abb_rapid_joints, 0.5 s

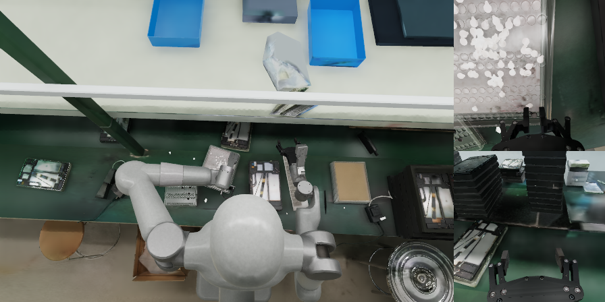R joints -22 8 2 -121 7 25 7, 459 -217 198, 95 15 -29, 16 -99 1, 71. L joints -68 31 106 -112 -146 18 72, 258 70 57, 0 0 -100, -26 -97 0, 16. Camera 61 46 1282, 30 2 -95, 4 -100 -1
T_ROB_R: MoveAbsJ [-22.3,8.3,2.5,-121.2,6.7,25.5,7.4], vmax, fine, tool0;
T_ROB_R: g_MoveTo 70.6;
T_ROB_L: MoveAbsJ [-68.4,31.3,105.9,-111.8,-145.5,17.8,72.0], vmax, fine, tool0;
T_ROB_L: g_MoveTo 15.5;

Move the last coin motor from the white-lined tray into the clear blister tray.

T_ROB_L: MoveAbsJ [-69.2,30.8,108.0,-111.6,-145.4,16.9,70.3], vmax, fine, tool0;
T_ROB_L: g_MoveTo 10.5;
